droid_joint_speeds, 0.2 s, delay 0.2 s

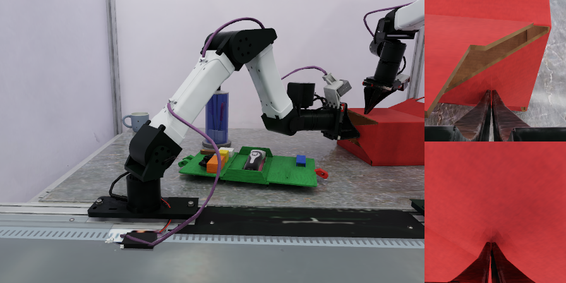R joints -2 118 108 -70 -5 49, 416 -274 139, 17 10 -98, -75 -64 -20, 0. L joints -50 135 76 57 27 1, 329 -210 88, 21 -98 -4, -98 -21 0, 0. Camera -551 157 300, 96 4 -26, 4 -100 0

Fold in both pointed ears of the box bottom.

[0.00, 0.00, 0.01, 0.00, 0.00, 0.00, 1.00, -0.07, 0.07, 0.09, 0.02, -0.13, -0.03, 1.00]
